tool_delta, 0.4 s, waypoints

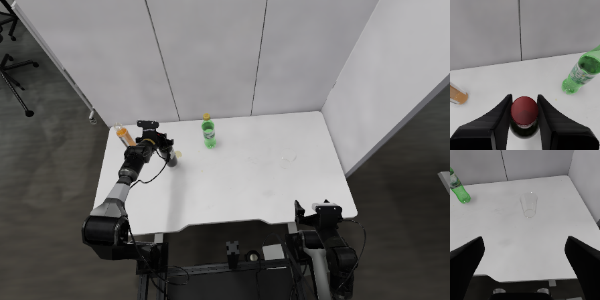R 282 819 256, -8 51 86, 100 9 4, 99. L -287 809 545, 7 64 76, 100 1 -9, 29. Camera 1068, -2 86 51, 100 3 0

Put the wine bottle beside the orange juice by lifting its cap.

R500500500 L558378566520500482471
